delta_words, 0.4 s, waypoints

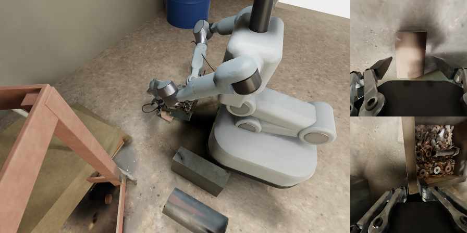R 93 1029 748, -5 100 -4, 34 6 94, 24. L -91 1136 820, 12 99 -6, 46 -1 89, 100. Camera 1158, 0 82 57, 100 0 0

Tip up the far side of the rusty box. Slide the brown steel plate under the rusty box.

R left 4 down 14 near 13 tipaway 5 tipright 2 close 24 L left 8 up 37 tipaway 0 open 2
